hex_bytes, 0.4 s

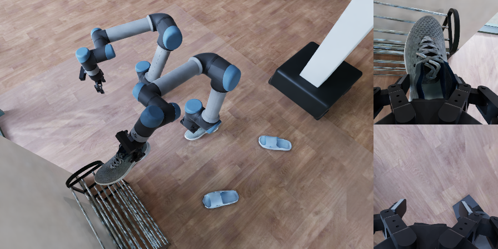R -542 1125 855, 4 100 0, -9 0 100, 85. L -268 905 323, -52 83 -21, -63 -20 75, 66. Camera 1582, 0 89 46, 100 0 0

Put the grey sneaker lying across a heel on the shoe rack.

8008008008008008000019E88729DC7E97E67ECB0B
